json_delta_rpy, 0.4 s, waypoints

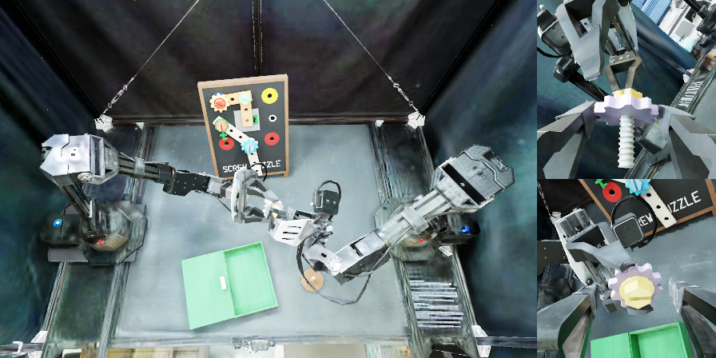R -25 -53 266, 76 45 -48, 10 -80 -59, 59. L -15 -36 242, -40 -90 18, -56 9 -82, 52. Camera -286 -20 962, 44 -1 -90, -1 -100 0

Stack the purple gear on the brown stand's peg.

{"right": {"position": {"x": -10.7, "y": 4.3, "z": -16.8}, "rotation": {"roll": 0.2, "pitch": -0.7, "yaw": 0.5}, "grip": 0.99}, "left": {"position": {"x": -11.3, "y": -0.2, "z": 4.1}, "rotation": {"roll": -1.0, "pitch": -0.4, "yaw": -1.3}, "grip": 0.19}}
